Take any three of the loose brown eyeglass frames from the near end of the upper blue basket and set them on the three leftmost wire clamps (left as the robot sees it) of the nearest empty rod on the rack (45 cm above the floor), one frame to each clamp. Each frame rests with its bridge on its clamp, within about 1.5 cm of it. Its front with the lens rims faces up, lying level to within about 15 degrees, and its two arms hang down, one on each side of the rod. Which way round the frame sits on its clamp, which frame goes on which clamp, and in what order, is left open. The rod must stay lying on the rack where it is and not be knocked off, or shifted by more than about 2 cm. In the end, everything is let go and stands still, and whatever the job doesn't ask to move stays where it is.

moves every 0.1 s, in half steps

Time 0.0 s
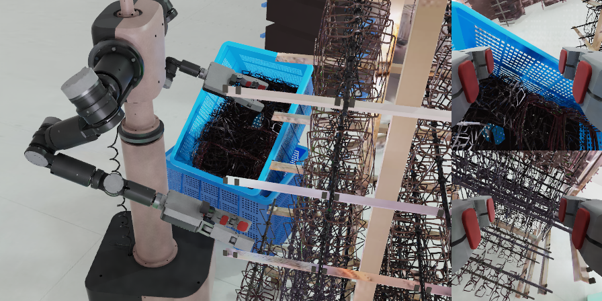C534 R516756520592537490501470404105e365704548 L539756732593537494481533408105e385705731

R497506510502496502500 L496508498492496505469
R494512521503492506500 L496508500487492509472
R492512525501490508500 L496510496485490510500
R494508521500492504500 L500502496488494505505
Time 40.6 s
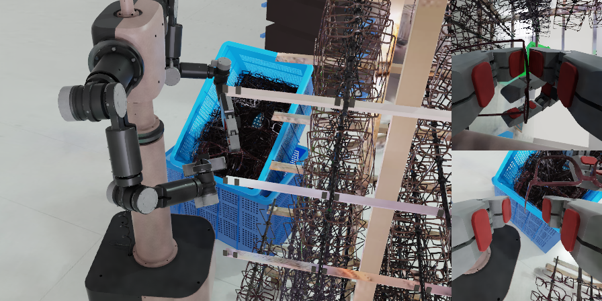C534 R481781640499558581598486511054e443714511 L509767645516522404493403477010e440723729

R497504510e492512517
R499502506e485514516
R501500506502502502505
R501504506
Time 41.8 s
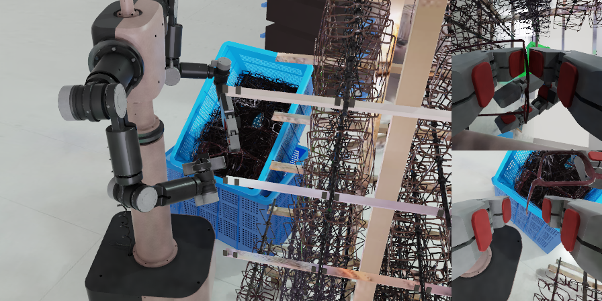C534 R480783644499558581599487511053e442717515 L509767645516522404493403477010e440723729

R498502504e491508509
R500502504e489508511
R502502504502500500505
R500502504
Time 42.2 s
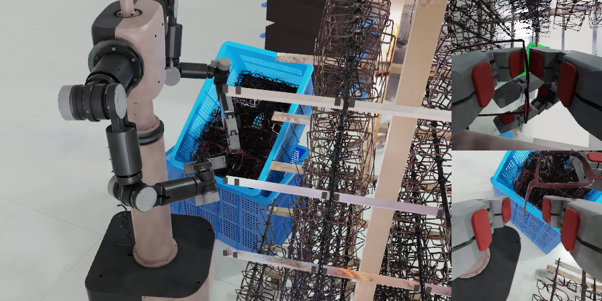C534 R481783644499558581598486511055e441717517 L509767645516522404493403477010e440723729

R500502504
R500502504
R500502502500500500505
hold
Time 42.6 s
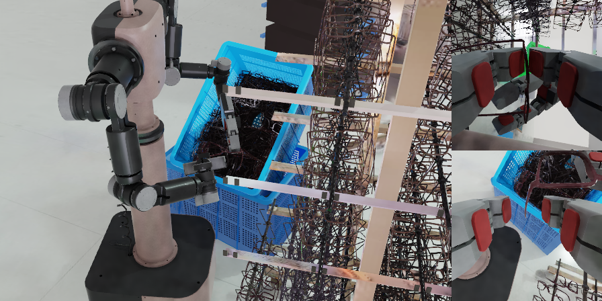C534 R481784645499558581599487511053e442718518 L509767645516522404493403477010e440723729

hold
hold
R500500500500500500505
hold
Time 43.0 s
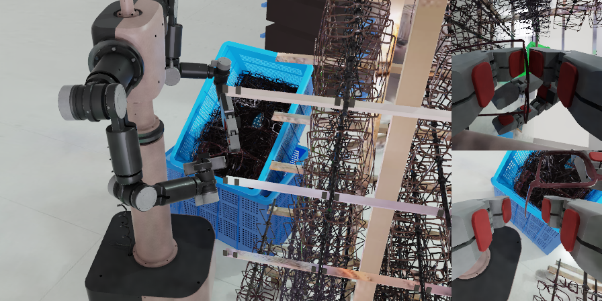C534 R481784645499558581599487511053e442718518 L509767645516522404493403477010e440723729

hold
hold
R500500500500500500505
hold
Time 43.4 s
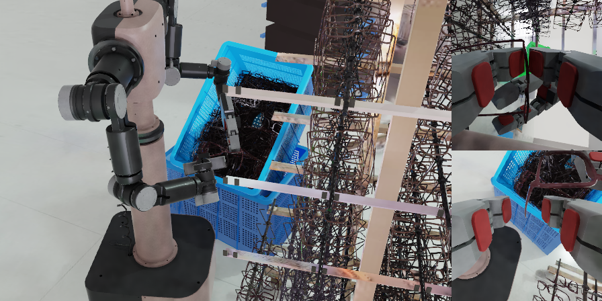C534 R481784645499558581599487511053e442718518 L509767645516522404493403477010e440723729

hold
hold
R500500500500500500505
hold
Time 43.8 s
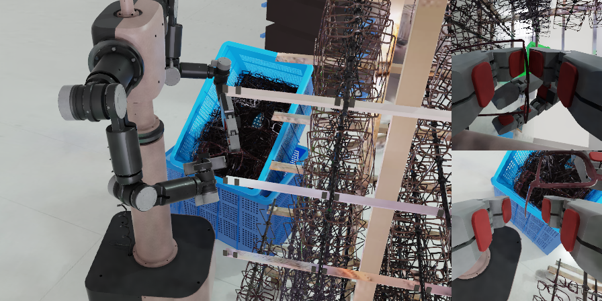C534 R481784645499558581599487511052e442718518 L509767645516522404493403477010e440723729

hold
hold
R500500500500500500506
hold
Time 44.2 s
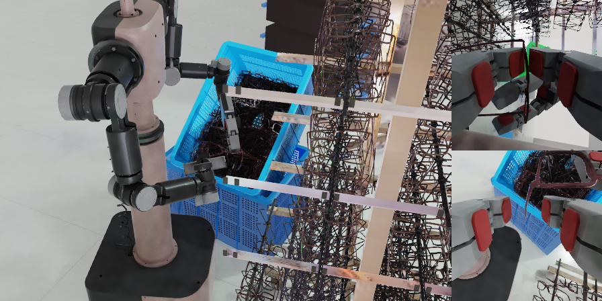C534 R481784645499558581599487511054e442718518 L509767645516522404493403477010e440723729

hold
hold
R500500500500500500505
hold
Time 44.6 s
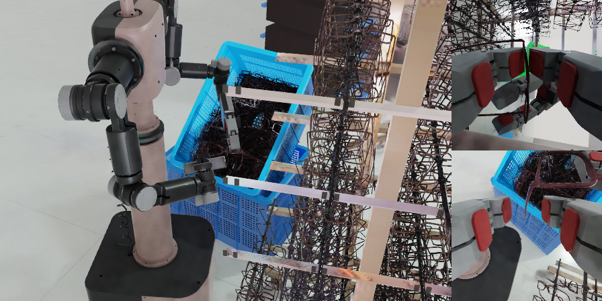C534 R481784645499558581599487511052e442718518 L509767645516522404493403477010e440723729

hold
hold
R500500500500500500505
hold
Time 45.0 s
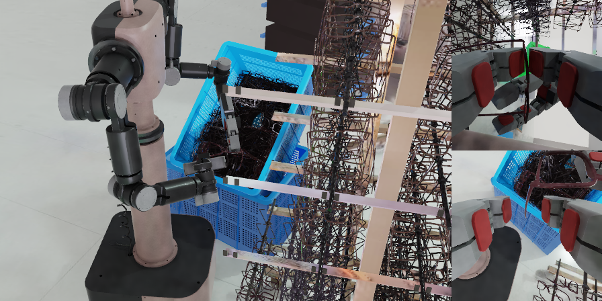C534 R481784645499558581599487511052e442718518 L509767645516522404493403477010e440723729

R500500500500500500460
R500500500500500500460
hold
R500500500500500500508
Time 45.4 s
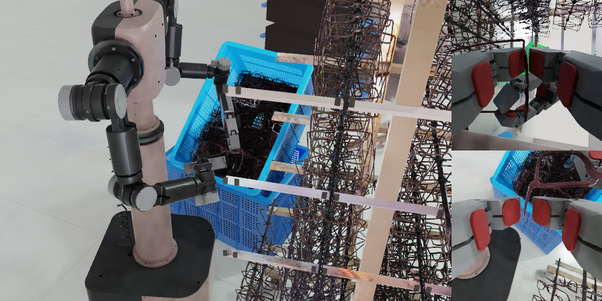C534 R481784645500558581599486510010e441718518 L509767645516521404493403477010e440723729

hold
hold
R498500500500500500506
hold
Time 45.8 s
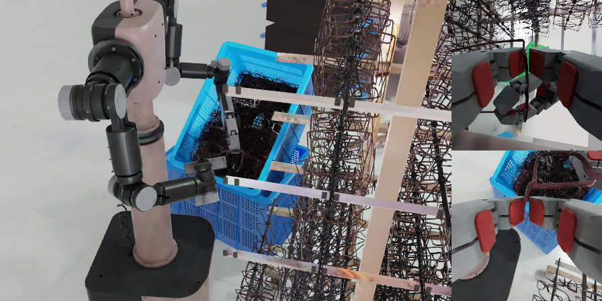C534 R481784645500558581599487510009e441718518 L509767645516521404493403477010e440723729

hold
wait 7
L500500500500500500540
L500500500500500500540
L500500500502500500538
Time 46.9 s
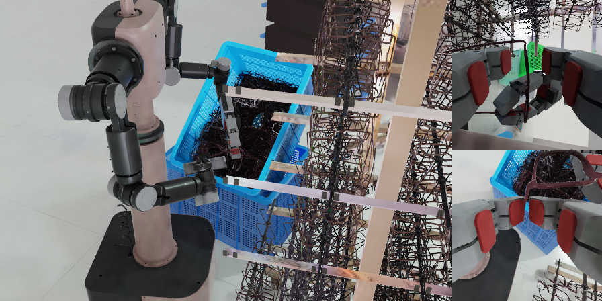C534 R481784645500558581599487510009e441718518 L510767646516522404493403477058e440723729

L500500498500500500526
L500500500500500500508
hold
hold
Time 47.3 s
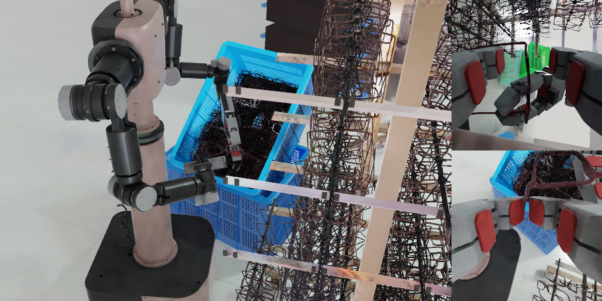C534 R481784645500558581599487510009e441718518 L510767646516522404492403477074e440723729

hold
hold
hold
hold
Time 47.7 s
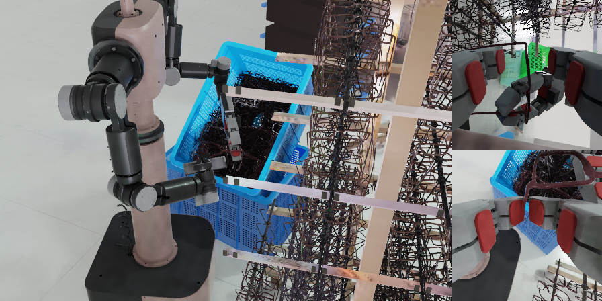C534 R481784645500558581599487510009e441718518 L510767646516522404492403476074e440723729

hold
hold
hold
hold
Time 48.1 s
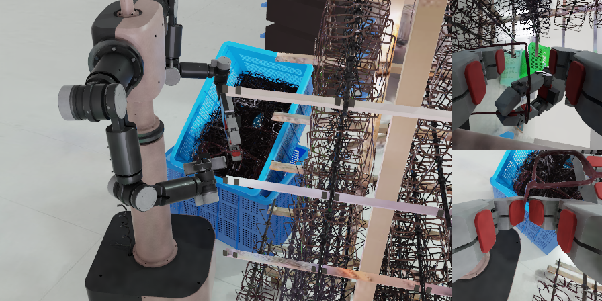C534 R481784645500558581599487510009e441718518 L510767646516522404492403476074e440723729

hold
hold
hold
hold
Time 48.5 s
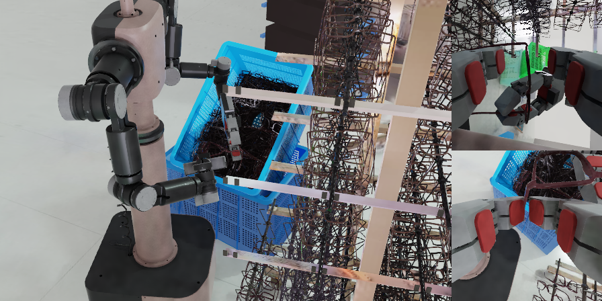C534 R481784645500558581599487510009e441718518 L510767646516522404492403476074e440723729

hold
hold
hold
hold
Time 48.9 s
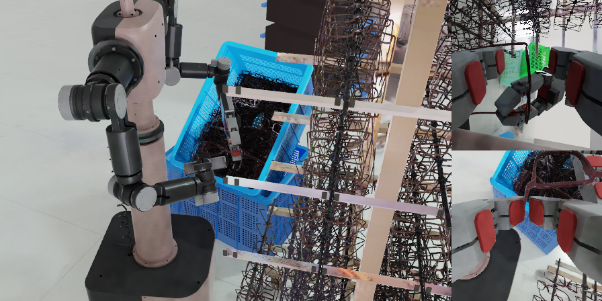C534 R481784645500558581599487510009e441718518 L510767646516522404492403476074e440723729

hold
hold
hold
hold
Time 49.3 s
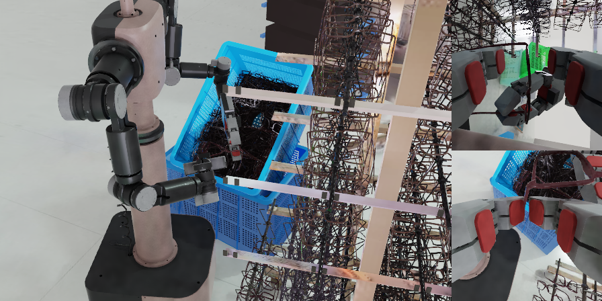C534 R481784645500558581599487510009e441718518 L510767646516522404492403476074e440723729

hold
hold
hold
hold
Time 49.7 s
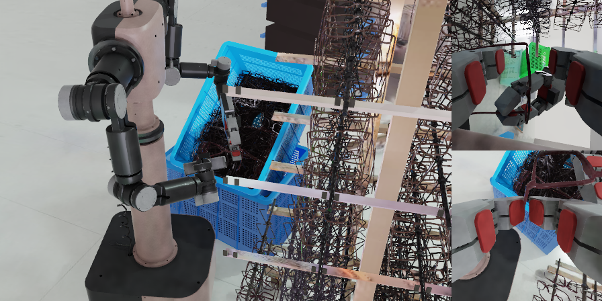C534 R481784645500558581599487510009e441718518 L510767646516522404492403476074e440723729

hold
hold
hold
hold
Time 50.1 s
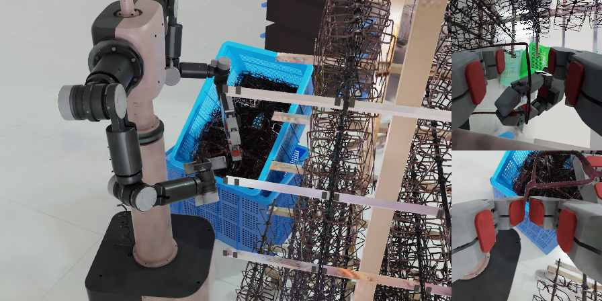C534 R481784645500558581599487510009e441718518 L510767646516522404492403476073e440723729

hold
hold
hold
hold
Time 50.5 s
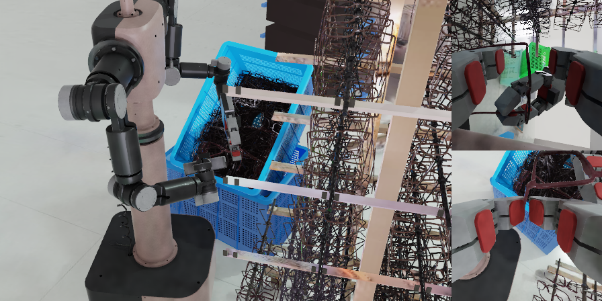C534 R481784645500558581599487510009e441718518 L510767646516522404492403476074e440723729

hold
hold
hold
hold
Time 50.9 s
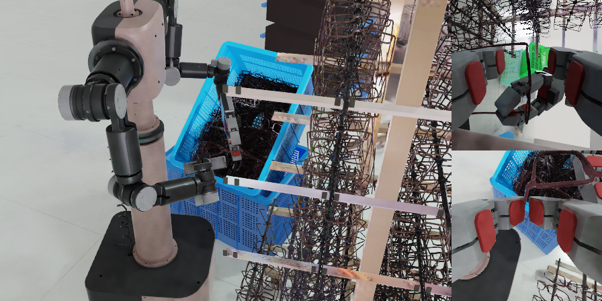C534 R481784645500558581599487510009e441718518 L510767646516522404492403476074e440723729

hold
R506500495498502500500 L499498510
R509500493 L496496522
R509500491498504500500 L497496528502500502500
